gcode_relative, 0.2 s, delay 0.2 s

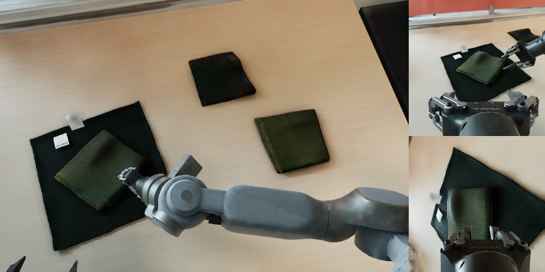R 467 196 58, 48 43 -77, -57 -51 -64, 35. L 295 343 166, 77 -21 -60, -26 -97 1, 102. Camera 109 75 1003, 42 -8 -90, -19 -98 0

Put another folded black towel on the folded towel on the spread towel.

T1 G91 G1 X14.4 Y-23.3 Z7.5 A-0.1 B0.2 C-2.3 S36.2
